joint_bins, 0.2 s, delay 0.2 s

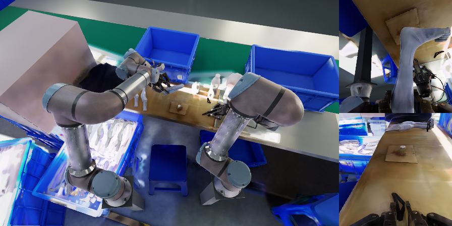R joints 48 -71 130 -119 -46 50, 458 -291 15, 19 76 -62, 97 -25 -1, 17. L joints 66 -65 89 -104 -144 -248, 519 -16 221, -43 -70 -57, 80 -59 12, 36. Camera -180 22 1066, 53 -3 -85, -7 -100 -1

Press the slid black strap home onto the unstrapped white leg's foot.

128 123 127 133 128 128 24 128 128 128 128 128 128 58
